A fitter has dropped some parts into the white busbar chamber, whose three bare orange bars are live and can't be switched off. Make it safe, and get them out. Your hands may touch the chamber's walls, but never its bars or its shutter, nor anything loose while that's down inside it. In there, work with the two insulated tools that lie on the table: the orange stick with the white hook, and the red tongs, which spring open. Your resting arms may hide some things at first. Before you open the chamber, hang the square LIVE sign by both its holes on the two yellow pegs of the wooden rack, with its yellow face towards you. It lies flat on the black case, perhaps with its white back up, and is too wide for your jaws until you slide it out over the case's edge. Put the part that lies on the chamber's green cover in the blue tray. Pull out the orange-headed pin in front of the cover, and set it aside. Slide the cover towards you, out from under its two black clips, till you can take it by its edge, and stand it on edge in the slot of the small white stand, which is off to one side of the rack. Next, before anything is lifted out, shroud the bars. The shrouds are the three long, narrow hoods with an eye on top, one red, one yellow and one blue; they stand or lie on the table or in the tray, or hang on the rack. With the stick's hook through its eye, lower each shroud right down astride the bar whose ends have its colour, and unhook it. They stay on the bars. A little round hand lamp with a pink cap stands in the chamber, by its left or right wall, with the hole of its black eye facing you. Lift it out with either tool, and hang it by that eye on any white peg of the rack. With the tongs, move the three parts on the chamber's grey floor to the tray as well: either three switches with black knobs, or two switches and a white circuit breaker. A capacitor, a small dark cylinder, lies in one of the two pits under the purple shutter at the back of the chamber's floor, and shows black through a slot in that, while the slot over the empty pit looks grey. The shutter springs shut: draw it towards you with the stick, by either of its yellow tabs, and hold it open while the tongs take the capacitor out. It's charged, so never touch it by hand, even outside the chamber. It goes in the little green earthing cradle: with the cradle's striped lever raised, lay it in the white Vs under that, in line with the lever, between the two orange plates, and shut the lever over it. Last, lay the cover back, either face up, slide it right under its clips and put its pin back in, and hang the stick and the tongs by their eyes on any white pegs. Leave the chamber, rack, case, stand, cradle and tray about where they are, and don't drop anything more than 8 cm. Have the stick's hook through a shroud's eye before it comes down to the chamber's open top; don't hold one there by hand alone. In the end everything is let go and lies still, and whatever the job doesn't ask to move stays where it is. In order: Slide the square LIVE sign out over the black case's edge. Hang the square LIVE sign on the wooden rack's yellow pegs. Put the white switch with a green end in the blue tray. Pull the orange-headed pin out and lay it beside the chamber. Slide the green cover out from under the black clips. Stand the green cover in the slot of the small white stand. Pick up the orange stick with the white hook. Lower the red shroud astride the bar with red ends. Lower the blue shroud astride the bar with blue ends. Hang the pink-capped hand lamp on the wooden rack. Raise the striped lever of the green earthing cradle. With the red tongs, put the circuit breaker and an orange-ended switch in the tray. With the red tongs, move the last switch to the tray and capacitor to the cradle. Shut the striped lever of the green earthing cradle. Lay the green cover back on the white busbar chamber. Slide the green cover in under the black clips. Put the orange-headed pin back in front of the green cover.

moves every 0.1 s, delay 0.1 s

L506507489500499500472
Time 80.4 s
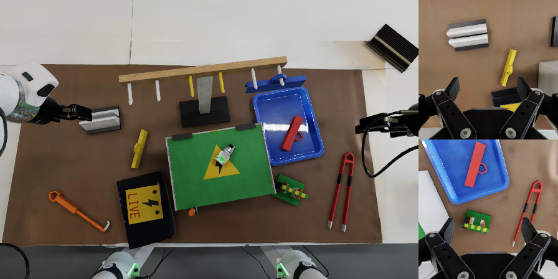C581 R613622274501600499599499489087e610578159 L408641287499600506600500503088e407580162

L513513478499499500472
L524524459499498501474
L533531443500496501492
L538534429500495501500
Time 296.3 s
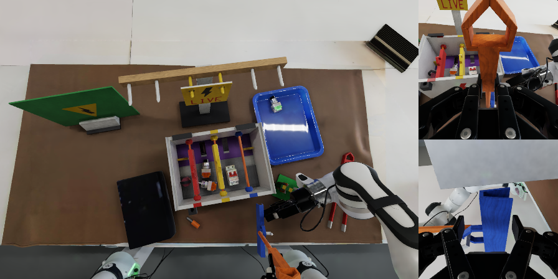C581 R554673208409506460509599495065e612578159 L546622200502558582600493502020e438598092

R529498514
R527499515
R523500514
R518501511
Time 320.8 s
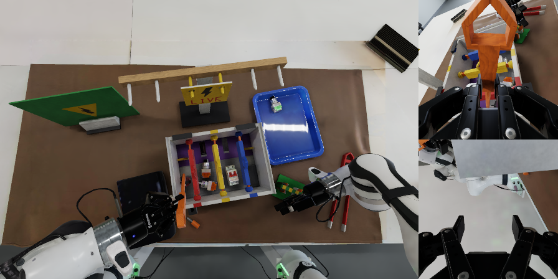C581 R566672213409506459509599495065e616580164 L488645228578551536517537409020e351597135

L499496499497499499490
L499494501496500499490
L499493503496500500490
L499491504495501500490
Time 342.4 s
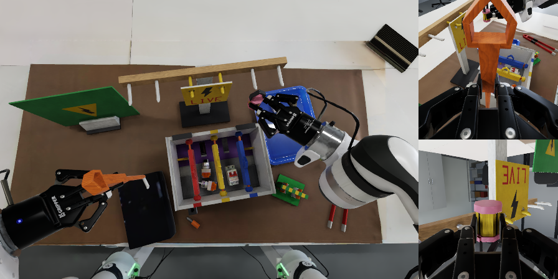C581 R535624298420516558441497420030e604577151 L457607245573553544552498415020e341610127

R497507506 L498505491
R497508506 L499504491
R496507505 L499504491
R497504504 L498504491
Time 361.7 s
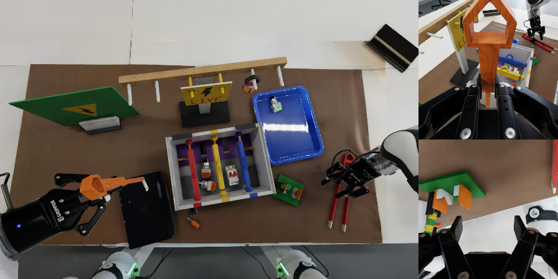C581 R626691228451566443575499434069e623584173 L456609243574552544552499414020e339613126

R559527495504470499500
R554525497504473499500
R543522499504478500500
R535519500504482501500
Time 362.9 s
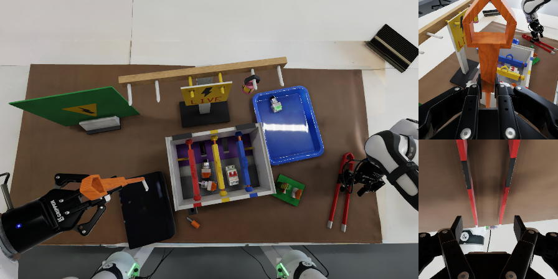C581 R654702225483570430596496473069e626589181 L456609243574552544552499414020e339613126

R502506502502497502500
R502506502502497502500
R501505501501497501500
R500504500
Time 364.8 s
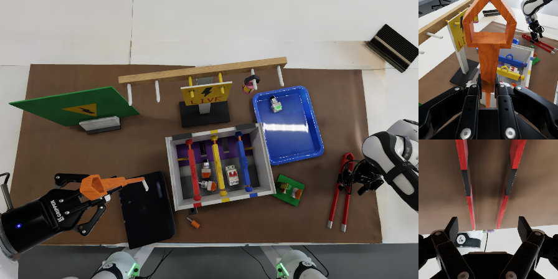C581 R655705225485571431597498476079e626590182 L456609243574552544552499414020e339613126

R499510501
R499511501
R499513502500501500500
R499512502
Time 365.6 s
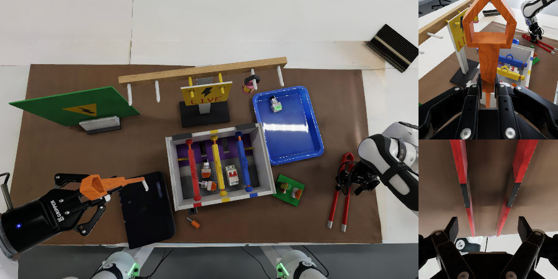C581 R655710225485572432597498477079e626591183 L456609243574552544552499414020e339613126

R499513503
R499513503
R499512502
R499512503
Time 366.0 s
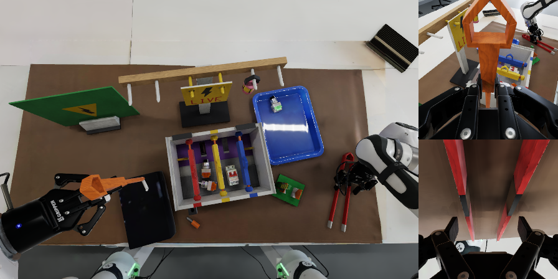C581 R655712225485571432597498477079e626591184 L456609243574552544552499414020e339613126

R499512503
R499512503
R498512502
R498513502
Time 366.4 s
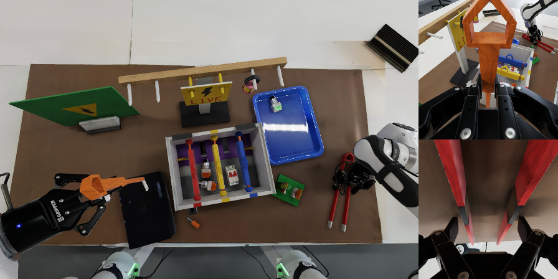C581 R655714225485571432597498477079e627592185 L456609243574552544552499414020e339613126

R498513502
R500500500500500500500
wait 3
R500497500
R500495500
R500495500500500500470
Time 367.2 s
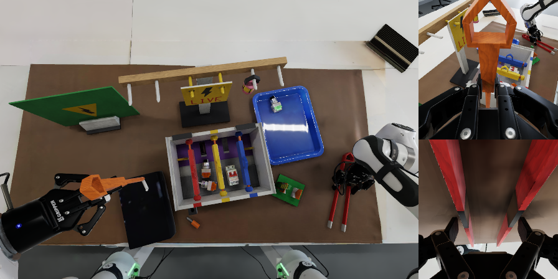C581 R655715225485571432597498477079e627592185 L456609243574552544552499414020e339613126

R500495500500500500470
R500495500500500500471
R500495500500500500486
R500497499
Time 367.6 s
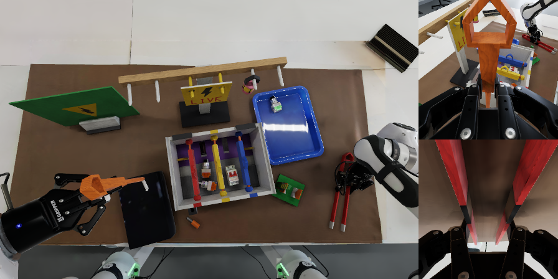C581 R655714225485572432597498478049e626592184 L456609243574552544552499414020e339613126

R500497500
R500497500
R500497500
R500497500
R500497500
R500497500
R500497500
R500497500
R500497500
R500497500
R500497499
R499497499
R499498499
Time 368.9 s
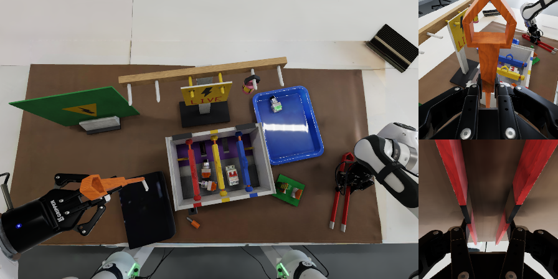C581 R655713225486572432597498478050e626592184 L456609243574552544552499414020e339613126

hold
hold
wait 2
R500489500
R500477500
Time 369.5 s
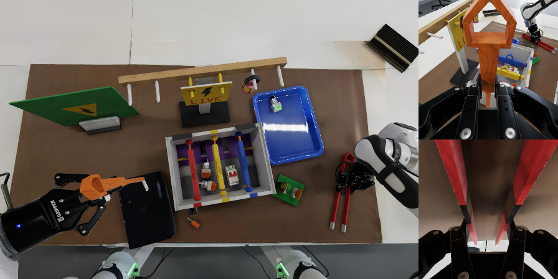C581 R655712225485571432597498477050e626591183 L456609243574552544552499414020e339613126

R494461501502500500500
R489449503504500499500
R469444506510499499500
R450443507515498498500
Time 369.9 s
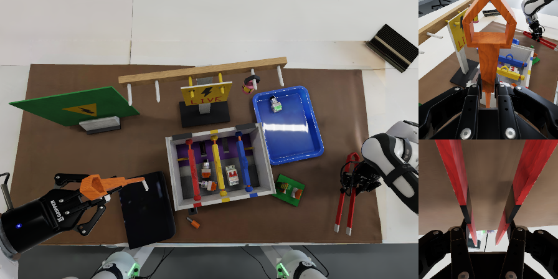C581 R654700225486573433598498478050e623587177 L456609243574552544552499414020e339613126

R433445506519498498500
R422446503521499498500
R420449501523500498500
R422451502524500499500
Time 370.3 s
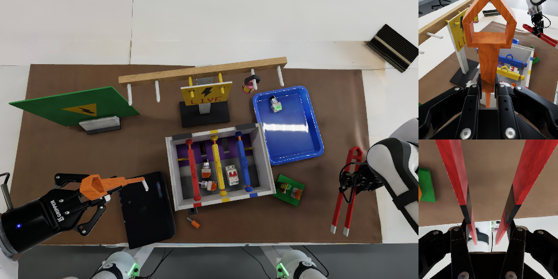C581 R635682228491584446599500483050e615579159 L456609243574552544552499414020e339613126

R425453502524501499500
R426454504524501499500
R427454505523501500500
R427454506523501500500
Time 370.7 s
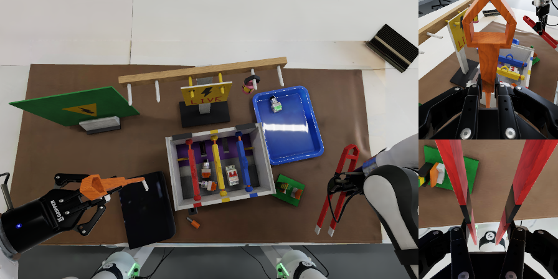C581 R613666229495594465599500487050e608576138 L456609243574552544552499414020e339613126

R427453507523501500500
R427452508523501501500
R426451508523501501500
R426451508523501502500
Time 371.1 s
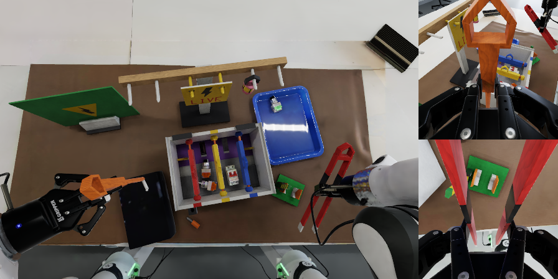C581 R595653231498599484599500490050e605577123 L456609243574552544552499414020e339613126

R426449509523500502500
R426447510522500502500
R426445511522500502500
R425444512521500503500
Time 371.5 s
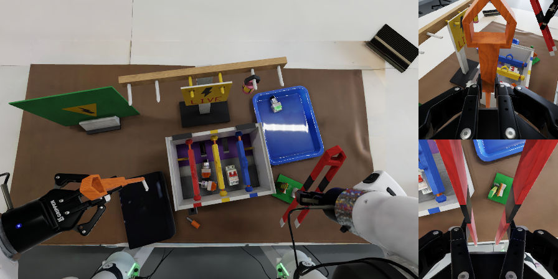C581 R574638232501600506600500493050e604580113 L456609243574552544552499414020e339613126

R423446513522500503500
R422448513522499503500
R419458513523499502500
R418465513524499501500
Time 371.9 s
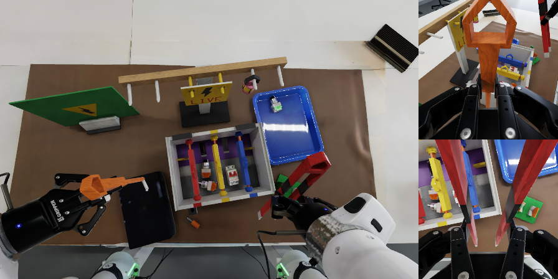C581 R549622234500595531600501497050e601581108 L456609243574552544552499414020e339613126

R416479514525499500500
R414488515526498500500
R416498516525498500500
R418505519524498501500
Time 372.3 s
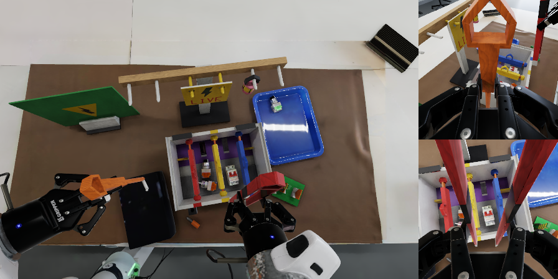C581 R526617235500585552600499501050e597583107 L456609243574552544552499414020e339613126

R437519519518499502500
R455530518512500503500
R475533516506500504500
R487532514503501504500
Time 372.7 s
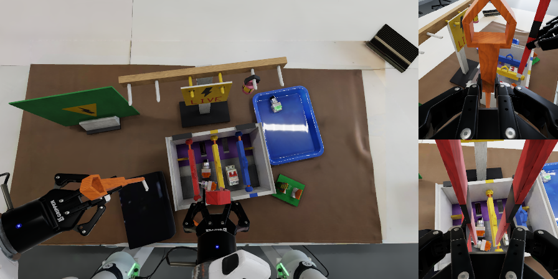C581 R508624237501574567600496503050e590584106 L456609243574552544552499414020e339613126

R491525511502501505500
R492520509501501505500
R491514508501500505500
R491510508501500505500
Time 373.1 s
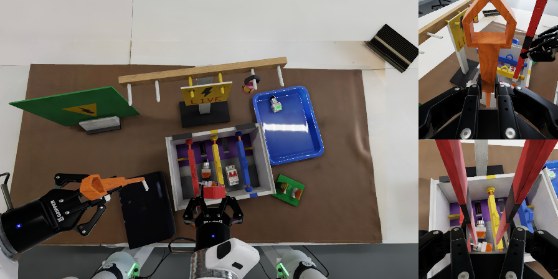C581 R508634238501573568600495503050e588585106 L456609243574552544552499414020e339613126

R490504508501501505500
R490500507501501505500
R489497507501501505500
R489496508501501505500
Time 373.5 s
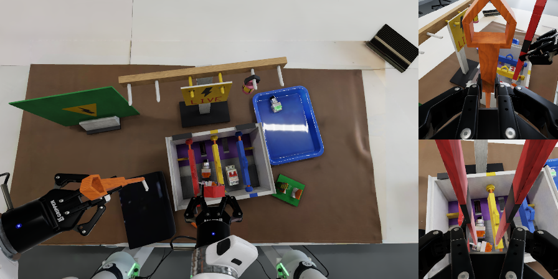C581 R508636238502573568600495503050e588585106 L456609243574552544552499414020e339613126

R490496508501501506500
R490496508501501506500
R491497507500500504500
R493499505
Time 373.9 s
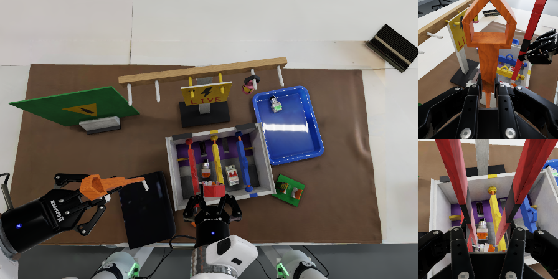C581 R507636239500573569600499502050e588585107 L456609243574552544552499414020e339613126

R494498503
R496498501
R497498500
hold
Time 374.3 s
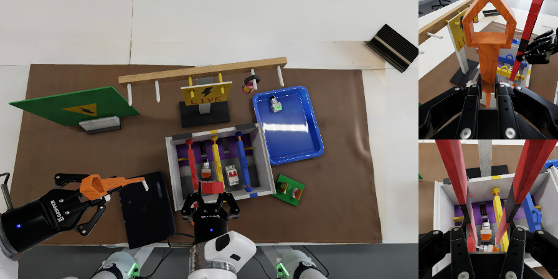C581 R505635240498573568600500503050e588584109 L456609243574552544552499414020e339613126

hold
R502500499
R502500499
R502500499
R502500499
R502500499
R502500499
R502500499
R502500499
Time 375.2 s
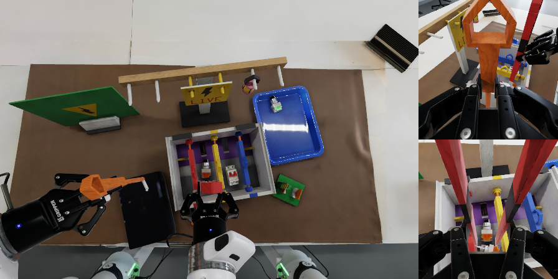C581 R505635240498573568600500503050e588584109 L456609243574552544552499414020e339613126

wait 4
R501500498502500500500
R501502497504500499500
R502502496505499499500
R502503496505500499500
R504502497505500499500
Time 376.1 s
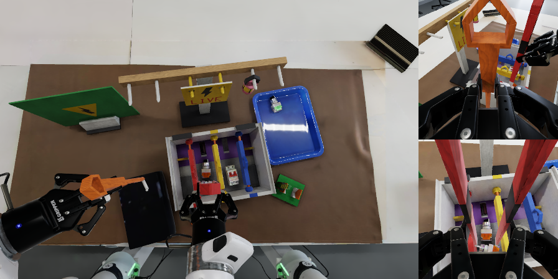C581 R505636239499573569600499503050e588584109 L456609243574552544552499414020e339613126

R505500498504500499500
R505498499504500500500
R504498500504500500500
R504498500504500500500
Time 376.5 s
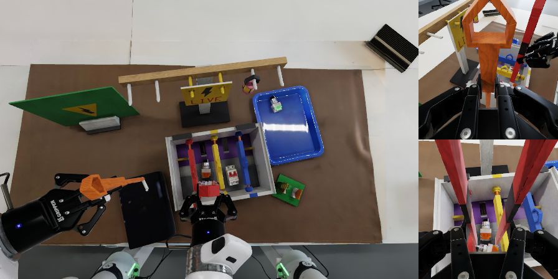C581 R505637239499572569600498504050e588584108 L456609243574552544552499414020e339613126

R505498500503500500500
R504498500
R503498500
R502498500
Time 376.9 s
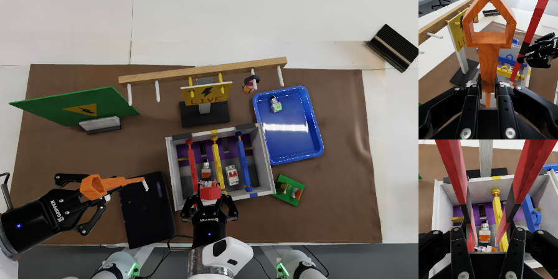C581 R506637239499570571600497504050e587585106 L456609243574552544552499414020e339613126

hold
hold
R498501500
R497502499
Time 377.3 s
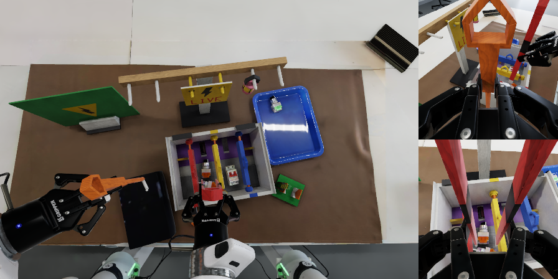C581 R506636239500569572600497503050e587586105 L456609243574552544552499414020e339613126

R497502499
R497502499
R497502499
R497502499
R497502499
R497502499
R497502499
R497502499
R497502499
R498502500
R498502500
R499502500
R499502500
R499503500
R499504500
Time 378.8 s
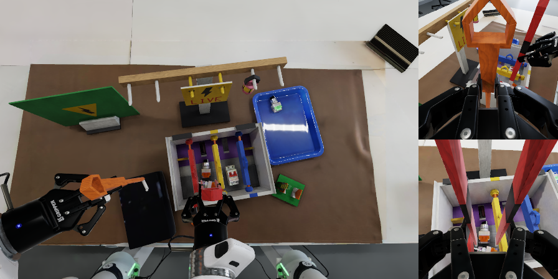C581 R506636239499570572600498503050e587586105 L456609243574552544552499414020e339613126

R499506500
R499506500
R499507500
R500508501
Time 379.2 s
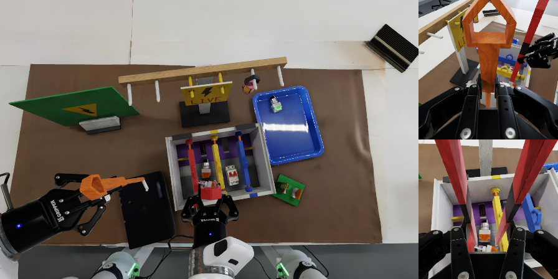C581 R506638238499571571600498504050e587585106 L456609243574552544552499414020e339613126

R500509507
R499509512
R499509519
R499508524
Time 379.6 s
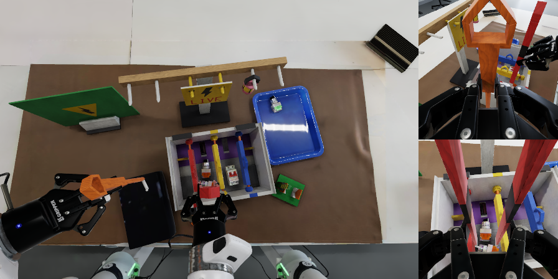C581 R505640239498571570600498505050e586585108 L456609243574552544552499414020e339613126

R498507527
R497504528
R496502528
R495501528
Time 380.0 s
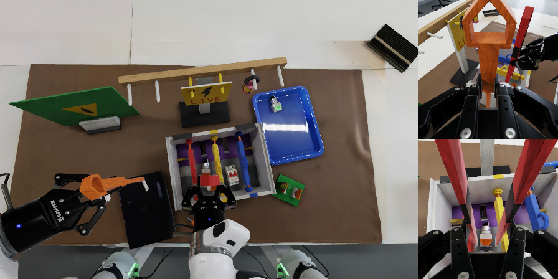C581 R505644245498572570600499504050e584584112 L456609243574552544552499414020e339613126

R494502528
R494503527
R495507522
R497510518
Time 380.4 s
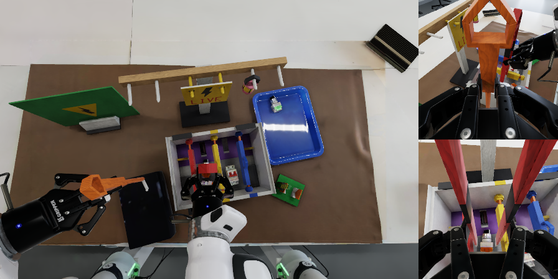C581 R504646251498572570600498504050e581583117 L456609243574552544552499414020e339613126

R498512512
R498513508
R499512506503501499500
R501511506503501499500
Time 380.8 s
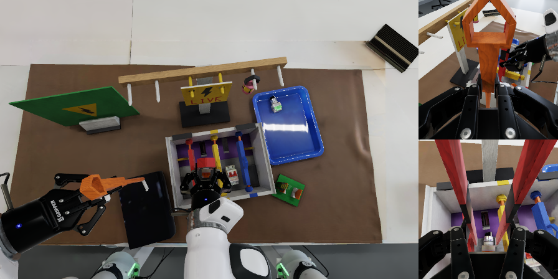C581 R503650253498572569600499504050e580583120 L456609243574552544552499414020e339613126

R502510506503501499500
R503509506503501499500
R503508506503501499500
R503508506503501499500
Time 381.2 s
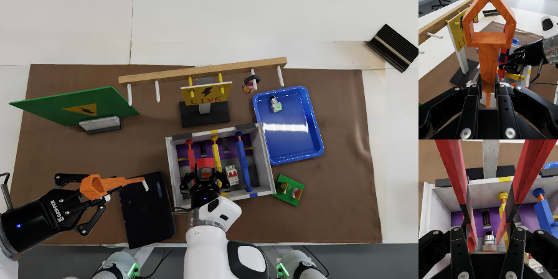C581 R502653253498572569600499504050e579583121 L456609243574552544552499414020e339613126

R503508506503501499500
R503509506503501499500
R503509506503501498500
R503510506503501498500
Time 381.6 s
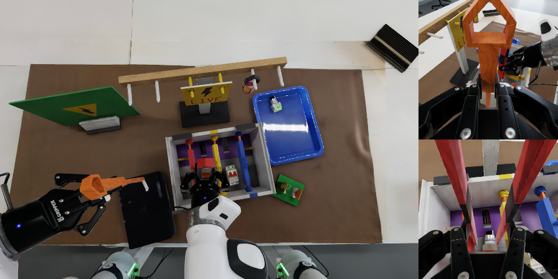C581 R502655253497572570600500504050e578584121 L456609243574552544552499414020e339613126

R504512505503501498500
R505514504502502498500
R506516503502502498500
R507518502502502498500
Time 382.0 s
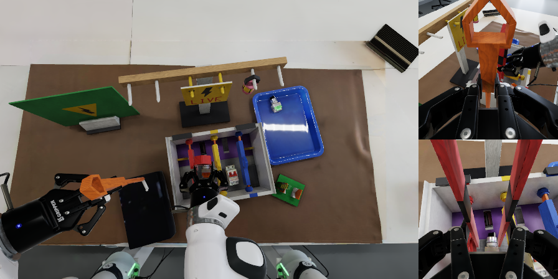C581 R501656254496571570600500505050e577584122 L456609243574552544552499414020e339613126

R508517502501502497500
R510516502501502497500
R510514502501502497460
R508510502502502498460
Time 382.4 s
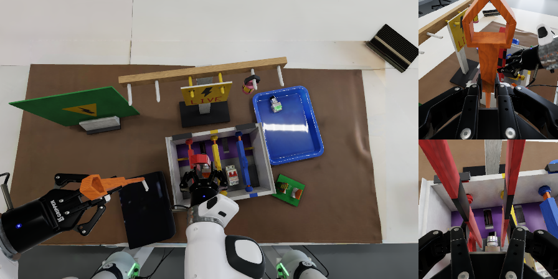C581 R502659254497572570600500504049e577584122 L456609243574552544552499414020e339613126

R505504503503501498460
R504503504503501498460
R504503503502501498460
R504503503502501499460
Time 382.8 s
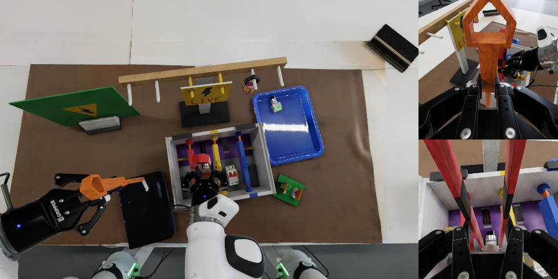C581 R502659254498571571600499504045e577584122 L456609243574552544552499414020e339613126

R504503502
R504503501
R504503500
R503503499
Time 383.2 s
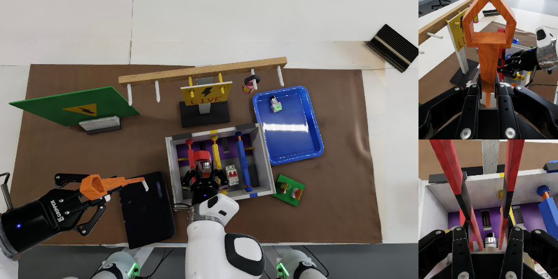C581 R502659255498570571600500504045e576584123 L456609243574552544552499414020e339613126

R503502498
R503502498
R503502498
R503502498
R503502498
R503502498
R503502498
R503502499
R503502499
R503498499
R503494499
R503491498503498500490
R503488497505496501490
R503485495509493503490
R503482494512491505490
R502475495511492504490
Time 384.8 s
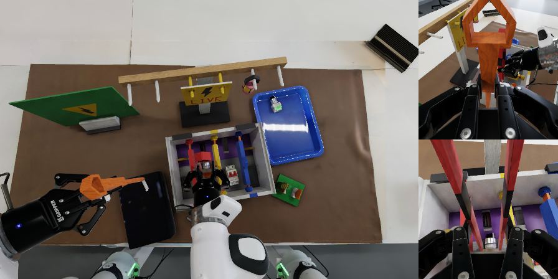C581 R503659254492567573600502509045e577584121 L456609243574552544552499414020e339613126

R501467495509494503490
R500458497507496501490
R497451499506497501490
R497450500504498500490
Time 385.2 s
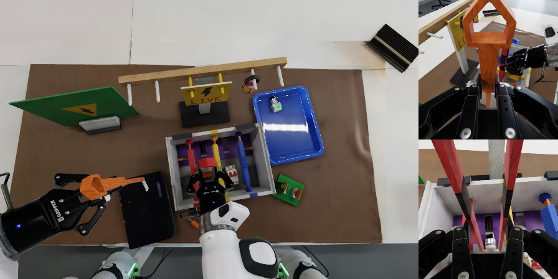C581 R504654253487563577599505513045e579584117 L456609243574552544552499414020e339613126

R497450500503499500490
R497449500
R496449499
R497448498
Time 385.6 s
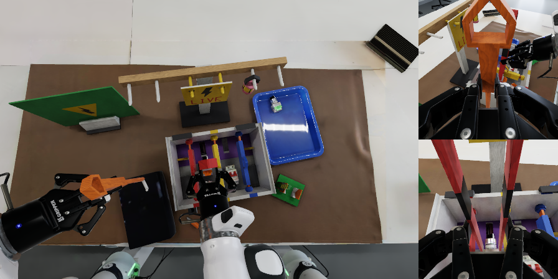C581 R504644254487561578599504513045e583583115 L456609243574552544552499414020e339613126

R497448498
R497438498
R497429498
R511428501499500500490
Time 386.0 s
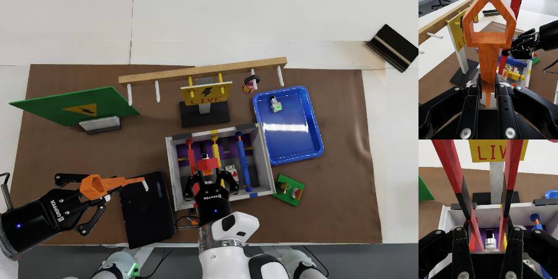C581 R504631254487560579599504513045e586583114 L456609243574552544552499414020e339613126

R525432504499502500490
R549453510498504500490
R567471515498506500490
R579485517498506500490
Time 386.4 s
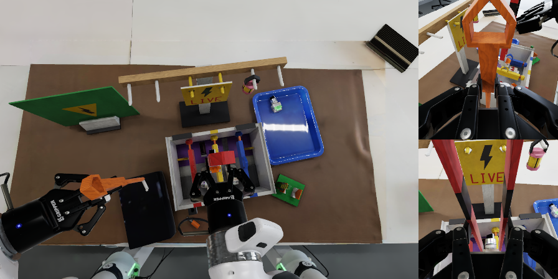C581 R512616257490559580599504509045e590582113 L456609243574552544552499414020e339613126

R585494517498505500490
R586497515498504500490
R584498515499503501490
R583498514
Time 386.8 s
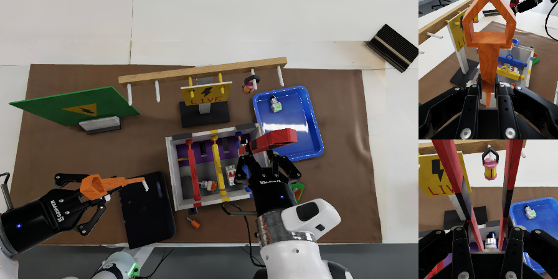C581 R538614265497560580600503501045e595582111 L456609243574552544552499414020e339613126

R582499515499501501490
R581501515499501501490
R579504516499501501490
R572520515499501502490
